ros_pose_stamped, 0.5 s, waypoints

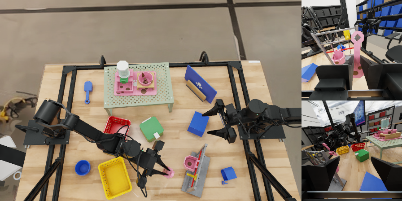R -22 -221 173, -12 98 -13, 97 9 -23, 80. L -206 -44 148, -42 -86 -29, -88 46 -10, 14. Camera -308 7 1020, 43 0 -90, -2 -100 -2
right_pose: {position: {x: -0.0222, y: -0.2207, z: 0.1731}, orientation: {x: -0.559, y: -0.502, z: -0.376, w: 0.543}}
right_gripper: {position: 0.0798}
left_pose: {position: {x: -0.2063, y: -0.0437, z: 0.1476}, orientation: {x: 0.389, y: -0.703, z: 0.344, w: 0.486}}
left_gripper: {position: 0.0136}

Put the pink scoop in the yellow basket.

right_pose: {position: {x: -0.0224, y: -0.2207, z: 0.1731}, orientation: {x: -0.558, y: -0.502, z: -0.376, w: 0.543}}
left_pose: {position: {x: -0.2093, y: 0.0347, z: 0.1464}, orientation: {x: 0.336, y: -0.867, z: 0.230, w: 0.287}}
left_gripper: {position: 0.0000}
